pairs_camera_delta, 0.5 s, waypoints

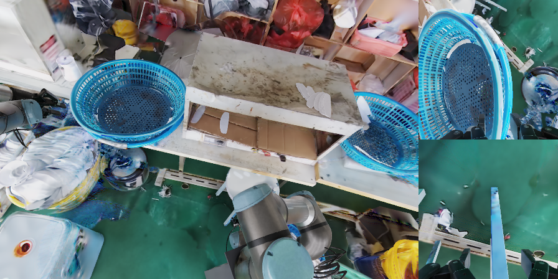R 186 516 1415, -28 4 96, -95 10 -29, 70. L -613 -123 880, 42 11 90, -68 70 23, 36. Camera 1703, 13 -54 -83

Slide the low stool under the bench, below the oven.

R: position x=-8 y=+2 z=+2 rotation rx=-0.1 ry=-0.2 rz=+0.1 grip=-1 | L: position x=-1 y=+0 z=+0 rotation rx=-0.3 ry=-0.2 rz=+0.2 grip=-1
